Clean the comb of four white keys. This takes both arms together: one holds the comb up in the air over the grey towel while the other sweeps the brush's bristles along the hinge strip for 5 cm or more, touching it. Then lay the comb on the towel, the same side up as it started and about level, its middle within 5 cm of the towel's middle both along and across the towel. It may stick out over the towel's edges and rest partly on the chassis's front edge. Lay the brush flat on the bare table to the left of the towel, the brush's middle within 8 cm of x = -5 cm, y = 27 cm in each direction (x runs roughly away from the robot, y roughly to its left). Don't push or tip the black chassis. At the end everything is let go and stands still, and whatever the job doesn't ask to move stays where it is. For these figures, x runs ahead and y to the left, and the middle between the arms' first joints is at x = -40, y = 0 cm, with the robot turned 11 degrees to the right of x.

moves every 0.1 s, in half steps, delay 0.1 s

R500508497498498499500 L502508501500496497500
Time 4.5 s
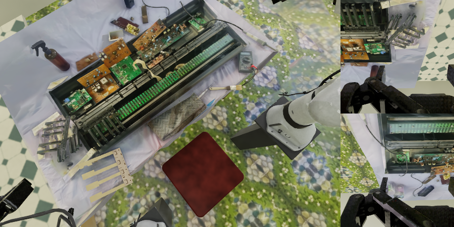C576 R584610376470588537422499438088e667565250 L409608231469587538423500436088e513567121

R498514493498496496500 L502514501498494493500
R494534485496490492500 L506534502496486485495
R491546478496484489500 L508546503495480479495
R490560473495480486492 L509554504494476478492
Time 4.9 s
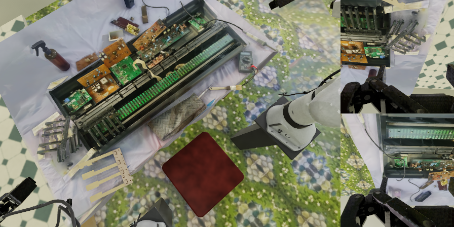C576 R583616373472590532426501432088e667564251 L411614231475591534430506429083e512565124

R490562473495480486492 L508554506494476478495
R493544482497488490494 L506534505496484485500
R492542484496486489496 L506534505496486485495
R492552477495482486500 L508542503497480480495
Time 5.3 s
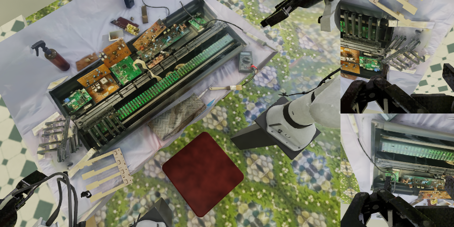C576 R582626369476593526435505424079e669563254 L413622232482594528441513420076e510559130

R491546478496486489500 L505540504495484484500
R490544483497486490496 L502536507496484485500
R494552478495482486500 L509538504497480480500
R493548480496488489500 L506536502496486485500
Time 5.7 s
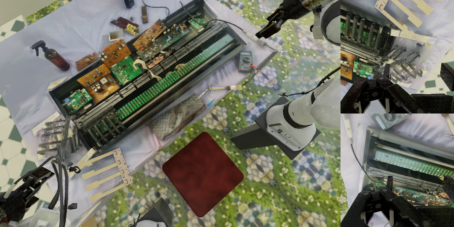C576 R581638363482597519446507416071e669560258 L415632232493597523455518412073e507554135

R490544483497488490496 L504538505496484485491
R494550478497482488500 L508542506495478479491
R493546480496486489500 L508538503495486484494
R489544484497486490500 L502538507496486485500
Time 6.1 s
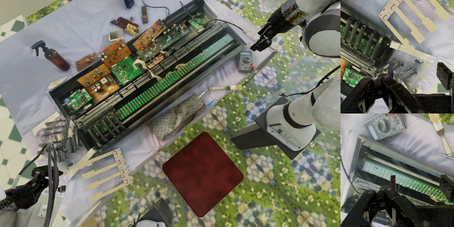C576 R579648359488598515456508411067e667556263 L416641233502598519468519407064e502549141

R492550477495482486500 L508538506497480480500
R491548478496486489500 L508538503496484485500
R489546484497488490492 L501538506496484485491
R493550480495484486492 L508540506497478480491
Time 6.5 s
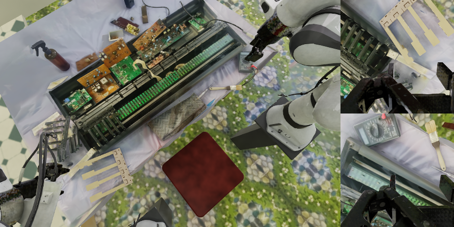C576 R578657355494599511466508406065e662551270 L417647234511598518483520403061e496545147

R493546480496486489494 L506538502498486483494
R488546483497486490496 L501538506496486485500
R493550480497482488500 L507538508497480480500
R492546477496486489500 L508536506498484483500
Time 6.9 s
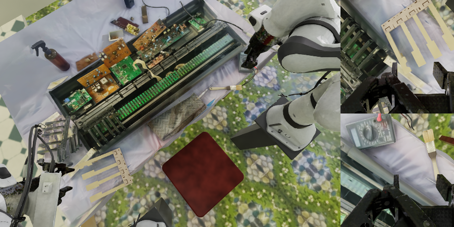C576 R577667349503600507479507403054e656546277 L420656234522596517499518402055e489542153

R488546483496486489496 L504538508496484485491
R493548480495482486500 L510540507494480481491
R493546480496488489500 L506538505498486483494
R488548483496488492496 L501538508496486485500
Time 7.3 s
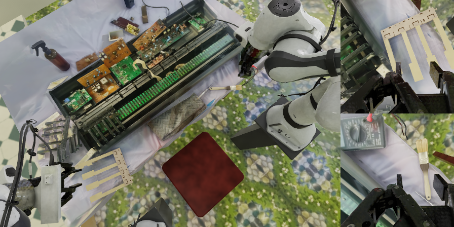C576 R575678345510599504489505401050e645541286 L421665234532593517512514402046e481540160

R492548481496482489500 L508538509497480480500
R491544478496486489500 L508538503498484483500
R488540486497490490500 L501540508498486486492
R494530491499488492500 L506534509496482485492
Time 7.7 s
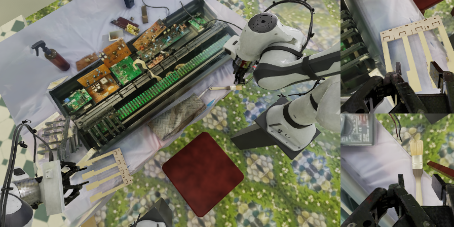C576 R573686342517599502500502400046e634539294 L422672236540590520526510404043e473539169

R496532485499490492500 L506536505498484483494
R493522492498494496500 L502530504498488486500
R497508498 L502520507498490489500
R498504499 L505520504497492490500
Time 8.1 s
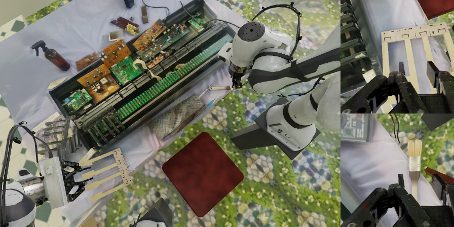C576 R573691339521598502505501400046e628539298 L424678236547585522536504407037e467540175

R500506497501498498500 L502518504498492493500
R498508496 L501514506499492494500
R497506498 L500512503499494494500
L500514503499496494495
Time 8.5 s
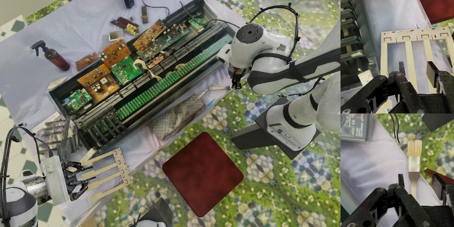C576 R573692339521598502506501400046e627539299 L424682236550584524541501409037e463540178

L500514503499496494495
L502510504501496496500
L502504501
hold
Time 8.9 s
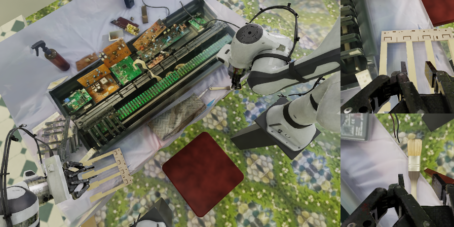C576 R573692339521598502506501400046e627539299 L425684237551582525543500410032e461541181

hold
hold
R506508499 L503512502
R513514500 L506524502
R520530500 L511544506
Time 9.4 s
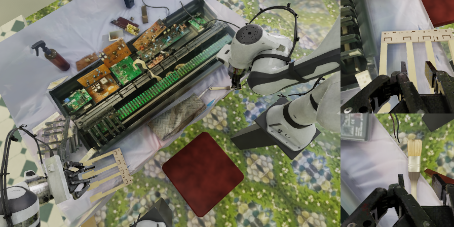C576 R574693339522598502506501400046e625539300 L426685237552582525543500410032e460542182

R520536500500502500500 L514550508
R516534499 L516546509500498500500
R507520500 L508528506
R503514502 L505520504
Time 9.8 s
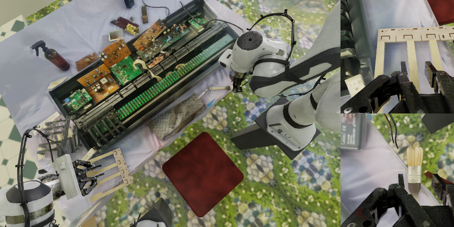C576 R577699338522598502505501400046e621540304 L428694238552582525544499410032e456544189

R504516501 L506518505
R504518501 L508524506
R502514501 L506520505
R502510501 L502514504
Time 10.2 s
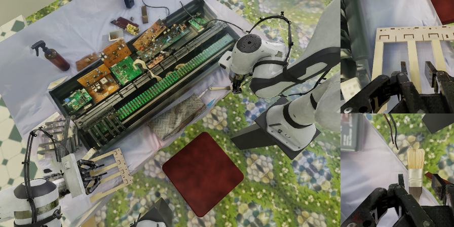C576 R577703338522598502505501400046e618541307 L430698239552582525544500410032e454545191

R502510501 L502514504
R502508501 L502512504
R500506503 L502512504
R500508503 L502510504
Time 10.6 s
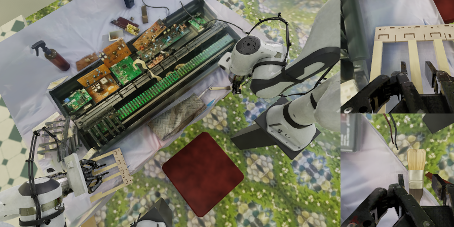C576 R577704338522598502505501400046e616541309 L430700239552582525544500410032e453546193

R500506503 L500508503
R500504503 L500506503
hold
hold
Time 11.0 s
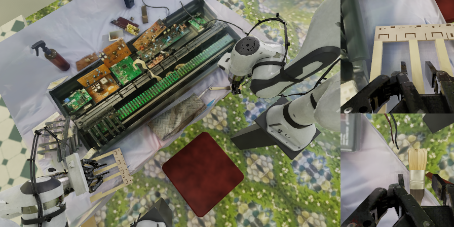C576 R577705338522598502505501400046e615542310 L431701239552582525544500410032e453546194

hold
R502498501500500500460 L500502500500500500469
R502498501500500500460 L500502500500500500469
R503498500500500500460 L500502500500500500473
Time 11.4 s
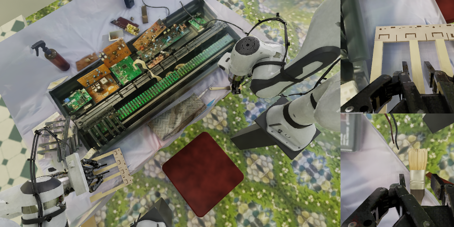C576 R577705339522598502505501400033e615541310 L431701239552582525544500410017e453546194

R503500500498500499467 L499500502500500500484
R500500500498500499477 L499500502500500500486
R500500500500500500477 L500500500500500500486
R498500499499500502477 L500500500500500500486
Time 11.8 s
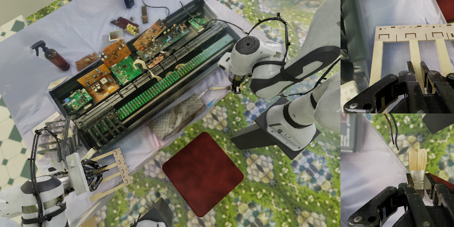C576 R578705339522598502505501400023e615541310 L431701240552582525544500410014e452546194

hold
hold
hold
hold
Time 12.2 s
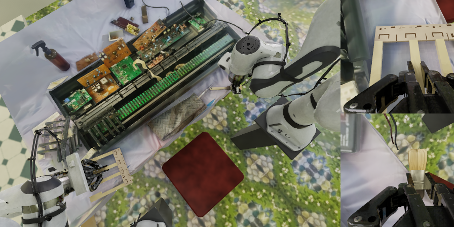C576 R577705338521598501505500400023e616541309 L431701240552582525544500410014e453546194

R500490500 L502498497
R499478502 L505496494
R500452500 L507486490
R500432497501502498490 L510476487
R501450496 L506478492
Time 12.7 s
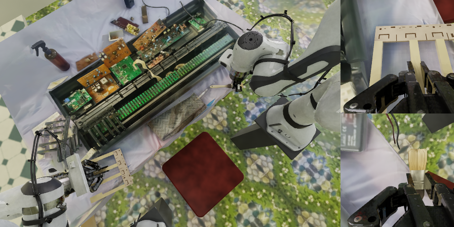C576 R577697339521598502504501400023e622540303 L432699238552582525544500410014e454545192

R499462492500510497490 L510466497
R494470491498518496490 L514454505
R487468490499524494490 L521436518
R485478486500530493490 L528434526
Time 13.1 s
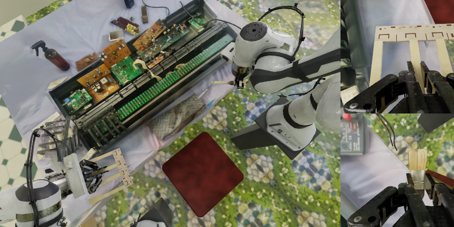C576 R576689338523597499493501400023e629539297 L434690240552582526544500410014e460542186

R492498487499522494490 L520458520
R490498490501522496490 L525466526
R490494487502528494490 L537468535500498497490
R491496488500522493490 L538468536
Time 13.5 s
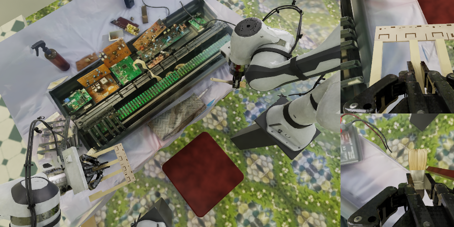C576 R574688336527596495474502404023e629539297 L439682246552582525544500410014e466540179

R488496489500522493490 L541478535502498497490
R487498490501528496490 L545490536502496497490
R490496490501524496490 L546490539
R490496490499524494490 L546492539501496498490
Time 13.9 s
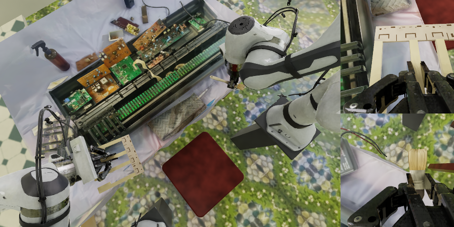C576 R572687334529595491458504410023e627539298 L448679254553580527546500411014e470540178

R491496488500528493490 L549494539504496495490
R488496489499524494490 L549496539504496495490
R488496489501522496490 L549498541502496497490
R490496490502526494490 L549498541504496495490
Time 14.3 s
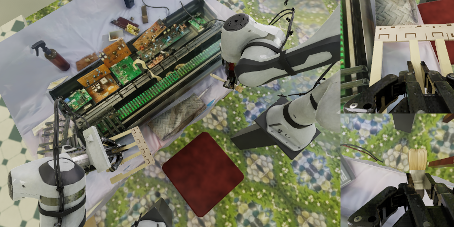C576 R571686332530594486442506419023e625539299 L457678262554578530548500413014e471539179

R490496490500524493490 L547496540
R488496489499524494490 L546498542502496497490
R488496489499528494490 L548496543502494497490
R491496488501524496490 L547498540502496497490
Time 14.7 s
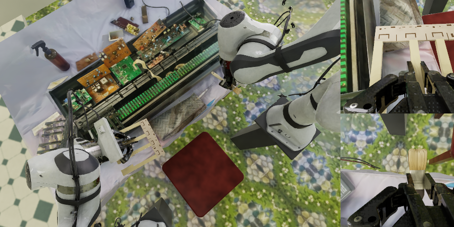C576 R569685330531593480427510432023e623539300 L468677270556576533551500414014e472540182

R488496489500524493490 L547498540502498497490
R488496489500528493490 L548496546504496495490
R488496489499524494490 L546496542502496497490
R490496490501524496490 L547500540502496497490
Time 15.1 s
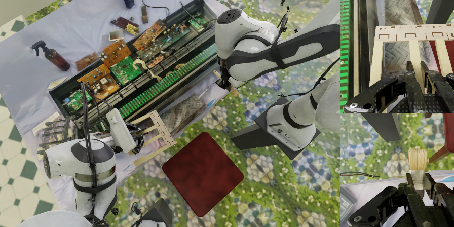C576 R566684329530592475417513446023e622540301 L478677279557574536553500415014e473540186

R490496487502526494490 L548496543504496495490
R490496490501524496490 L546496542
R488496489499524494490 L548498543502496497490
R490496490499528494490 L549494544502496494490
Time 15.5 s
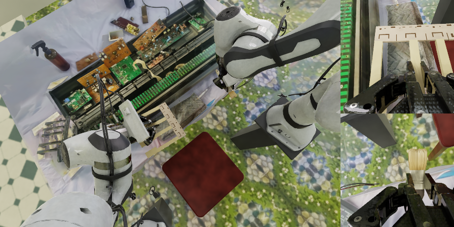C576 R565683327528591471409517463023e621540301 L487677287558572538555500416014e474541190

R488496489499524494490 L545496541502496497490
R488496489501524496490 L545498541502496497490
R490496487500528493490 L549496544502496497490
R488496489499524494490 L546498539502498497490
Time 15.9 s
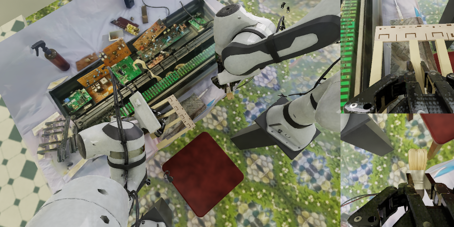C576 R563682325526590466404521482023e621540301 L498676295560569541557499418014e475543195

R488496489500526493490 L540498540504496498490
R485496486502534491490 L540496537502496497490
R485494484500536493490 L533496529
R484492485500538493490 L523500519501498498490
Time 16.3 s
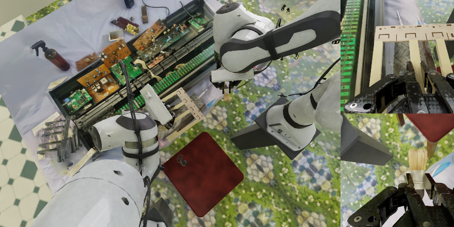C576 R560681322522589461403526504023e621540302 L506676303560567543559499419014e476544200

R486492485500538493490 L505498506
R485492484502536491490
R486494482502536491490
R485494484502536494490
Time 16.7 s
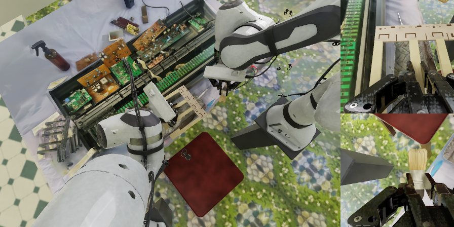C576 R557680320516589457410531531023e622540301 L507676303560567544560500420014e476545201

R485494484502538494490
R486494485503538492490
R486494485502538491490
R484494485500538493490
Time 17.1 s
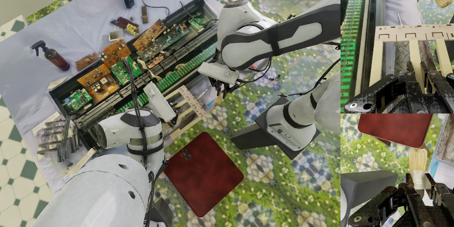C576 R554678317508589455424535555023e624539298 L507675304560567544559500419014e476545201

R483494482502534494490
R482494481502532494490
R480496480501522496490
R482498484501510498490
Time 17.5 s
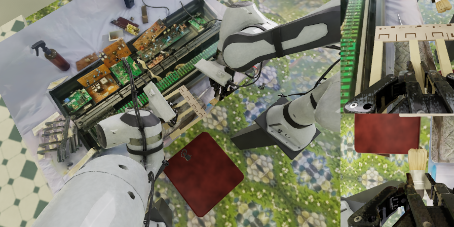C576 R550677314502589454440538570023e625539297 L507675303560566544559500419014e476544201

R484502488501506498490
R486502489501506498490
R489502492
R489500492
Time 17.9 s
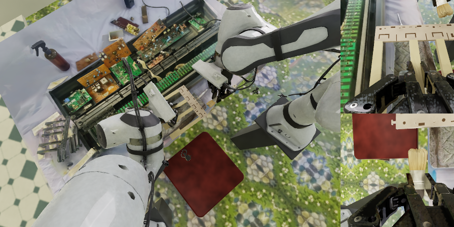C576 R547677312501589455442537573023e625539296 L507675303560566544559500419014e476544201

R487502488
R487502490
R492502494
hold
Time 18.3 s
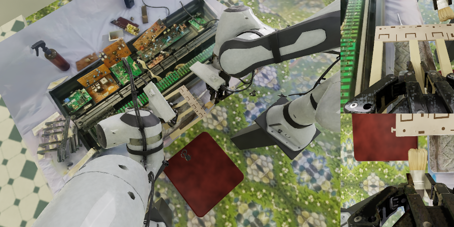C576 R546677310501589455442537573023e624539296 L507675303560566544559500419014e476544201

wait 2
R495500496
R489500494
R479500495
R471498496
R468500513
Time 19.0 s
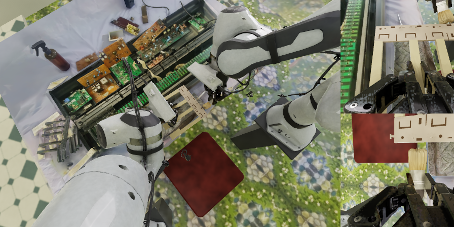C576 R542676309501589455443538573023e622540298 L507675303560566544559500419014e476544201

R466500529
R465502544
R467500545
R469500542
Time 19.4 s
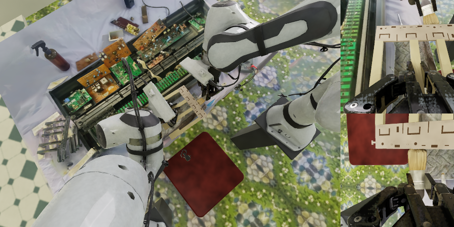C576 R535677317501589455443538573023e616541303 L506675303560567544559500419014e476544201

R471498536
R479500525
R483498520
R483498520
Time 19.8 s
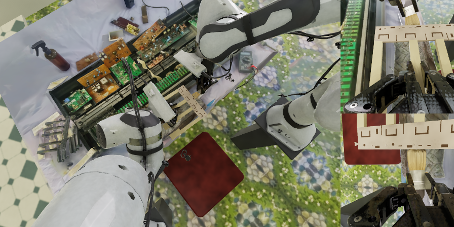C576 R531677322501589455443538573023e612542308 L506675303560567544559500419014e476544201

R483498520
R485500516
R488500513
R491498508
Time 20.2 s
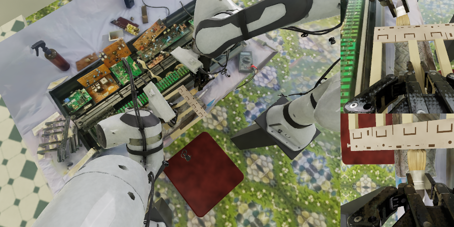C576 R529677326501589455443538573023e610543310 L507675303560567544559500419014e476544201

R491498508
R490498510
R488498513
R491498508
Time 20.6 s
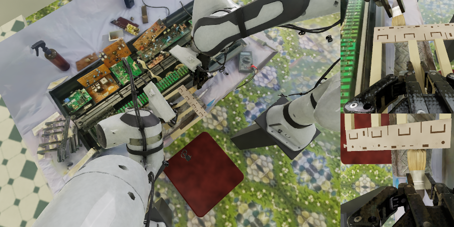C576 R528677327501589455443538573023e609543311 L507675303560567544559500419014e476544201

R496498502
R498498499
R498498499
R498498499
R498498499
R498498499
R498500499
R498500499
R499498504503498500490
R500494513507498500490
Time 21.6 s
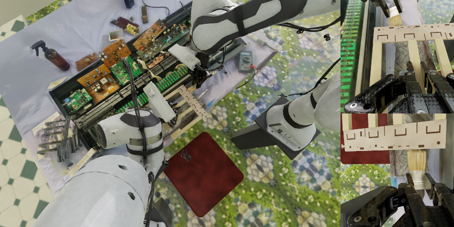C576 R527677328501589455442537573023e609543311 L507675303560566544559500419014e476544201

R501486516518496499490
R502482517527496497490
R502478504534496495490 L496500502
R500478500536498495490 L496500502
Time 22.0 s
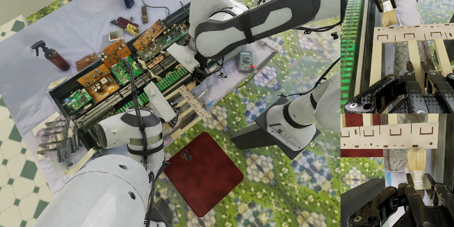C576 R526672330503596471441525576023e612542306 L507675303561566544559500419014e476545201

R495482496538498496490
R489486494538496496490
R487496490535496496490
R484502488531496495490
